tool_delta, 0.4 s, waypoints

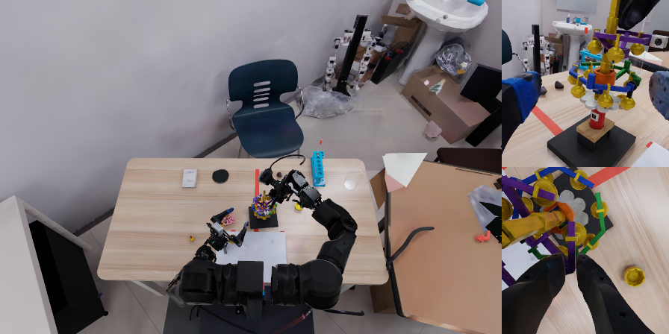R 68 1045 511, -31 93 17, 51 2 86, 4. L -62 1078 443, 66 -24 71, 72 -9 -69, 80. Camera 1249, -1 85 53, 100 2 0

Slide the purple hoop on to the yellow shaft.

R503503499500501500496 L500500500500500500501
